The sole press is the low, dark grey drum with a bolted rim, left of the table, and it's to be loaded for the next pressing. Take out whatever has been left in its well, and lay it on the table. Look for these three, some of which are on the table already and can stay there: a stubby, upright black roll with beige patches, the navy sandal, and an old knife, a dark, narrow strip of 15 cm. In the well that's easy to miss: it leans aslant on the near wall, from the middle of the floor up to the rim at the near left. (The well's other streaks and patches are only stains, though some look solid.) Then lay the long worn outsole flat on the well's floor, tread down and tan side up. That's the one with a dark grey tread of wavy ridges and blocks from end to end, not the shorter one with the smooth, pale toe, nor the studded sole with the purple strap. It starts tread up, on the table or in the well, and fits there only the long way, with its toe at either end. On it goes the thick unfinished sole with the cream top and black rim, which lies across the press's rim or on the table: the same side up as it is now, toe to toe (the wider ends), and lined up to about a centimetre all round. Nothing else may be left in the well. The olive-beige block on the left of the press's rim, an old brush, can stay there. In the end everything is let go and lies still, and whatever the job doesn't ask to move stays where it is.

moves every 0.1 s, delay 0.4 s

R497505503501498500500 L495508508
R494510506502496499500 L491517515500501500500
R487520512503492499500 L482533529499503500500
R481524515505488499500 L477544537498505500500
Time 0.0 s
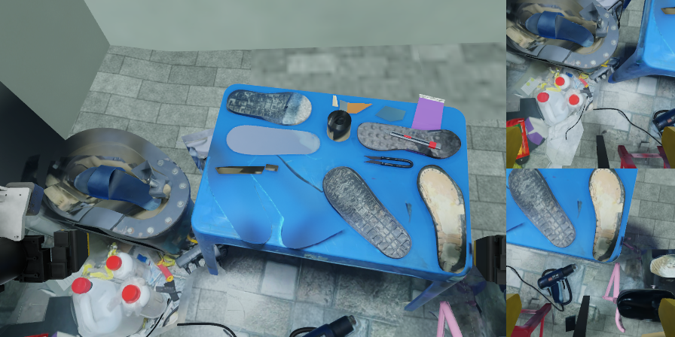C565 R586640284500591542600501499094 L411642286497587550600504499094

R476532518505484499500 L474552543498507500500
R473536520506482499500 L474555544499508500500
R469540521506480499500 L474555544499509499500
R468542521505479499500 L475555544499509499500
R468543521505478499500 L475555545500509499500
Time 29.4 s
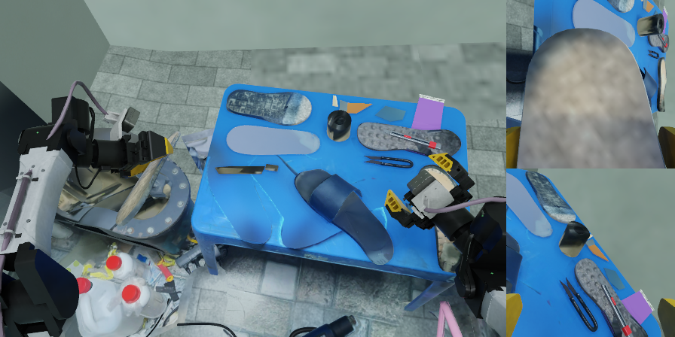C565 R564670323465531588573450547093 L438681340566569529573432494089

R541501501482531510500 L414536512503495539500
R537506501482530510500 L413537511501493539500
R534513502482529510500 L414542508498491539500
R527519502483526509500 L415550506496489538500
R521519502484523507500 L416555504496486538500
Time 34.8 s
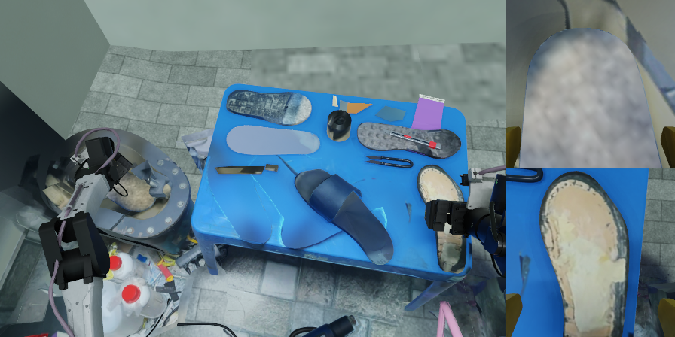C565 R595696317506586551600498490093 L367758364450580533560504580093

R499525489493500502500 L497433518507505502500
R500522490494500501500 L499430514505508502500
R500515491496500501500 L503436508501511501500
R500511492497500501500 L505445503499512499500
R500507493 L505451497498513499500
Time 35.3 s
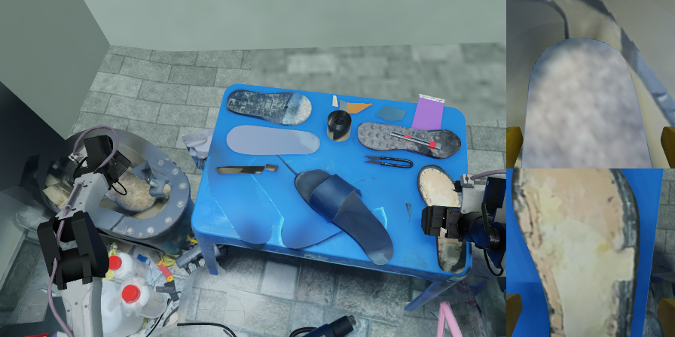C565 R596706315505590543600499490093 L367756365450580534560504580093

R500506493 L505453493498514498500
R500507493 L504445489498517498500
R500507493 L504437486498519498500
R500506493 L507431478497524497500
R500506493 L510429471497528497500
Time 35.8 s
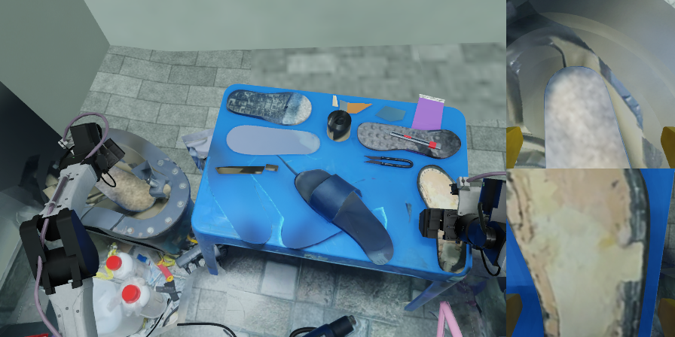C565 R596710314505592540600499491093 L368740366453579539569505573093

R499505495 L515437465497531496500
R499503497 L518447462496533495500
R499501498 L520463466496530495500
L521476472497527495500
L517483484499519496500
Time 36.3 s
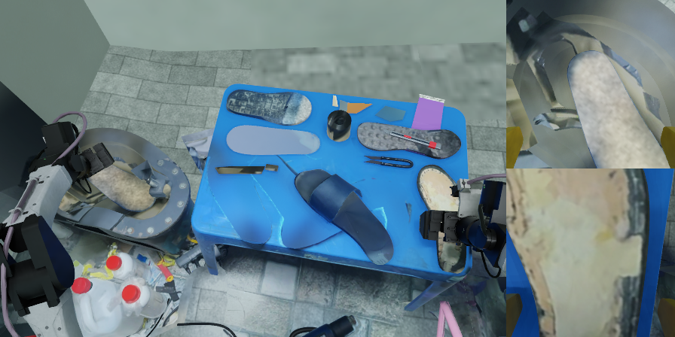C565 R596711313505592539600499490093 L370723355466585541583507555093

L513484492501512497500
L507481498503507498500
L505480499504505498500
L504479499504504499500
L503479499504503499500
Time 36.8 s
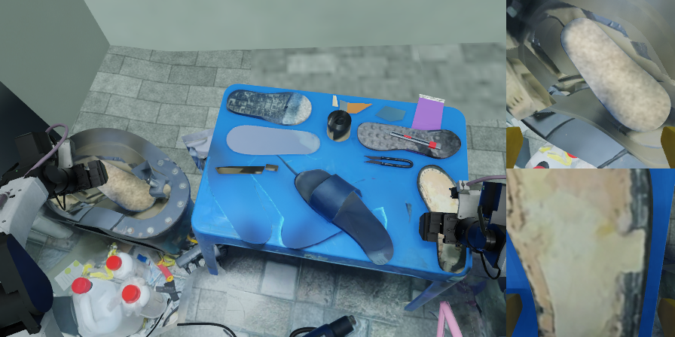C565 R596711313504592538600499490093 L375716343481589541595507529093

L502481500504502499500
L501488500
L502498499
L502504498
L501505498
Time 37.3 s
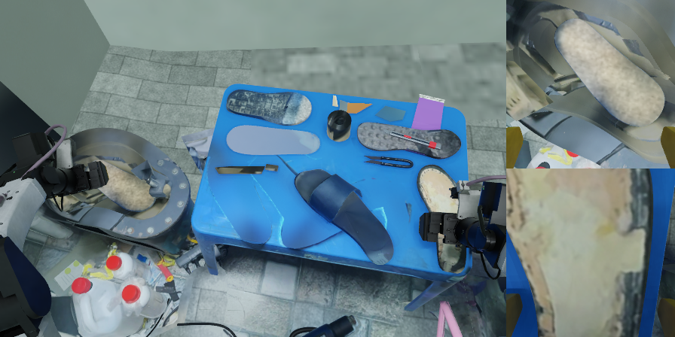C565 R596711313504592538600499490093 L376713343484589543597505525093

L500503499
L500503500
L500502500
L500502500
L500502500
